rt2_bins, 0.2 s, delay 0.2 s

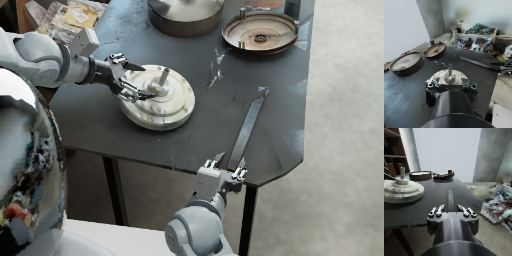R 596 -76 25, 93 0 -38, 0 -100 -1, 43. L 668 155 117, 61 -50 -62, -73 -66 -18, 77. Camera -163 -261 1033, 61 23 -76, 34 -94 -1

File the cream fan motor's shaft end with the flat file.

0 128 128 128 128 128 128 148 130 127 126 128 128 128 62
